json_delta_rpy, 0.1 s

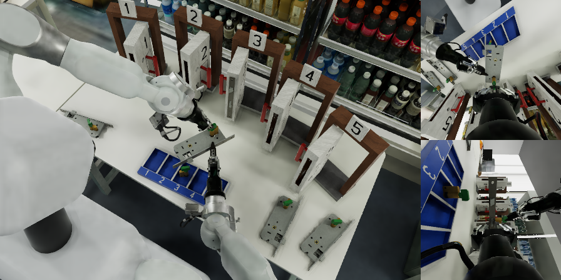R 500 -55 136, 85 53 1, -1 0 100, 20. L 530 -33 202, 42 -22 -88, 47 88 0, 9. Camera -13 -343 1179, 44 25 -86, 50 -87 0

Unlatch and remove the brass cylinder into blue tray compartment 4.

{"right": {"grip": 0.00}, "left": {"position": {"x": -0.2, "y": 0.4, "z": 3.0}, "grip": 0.00}}
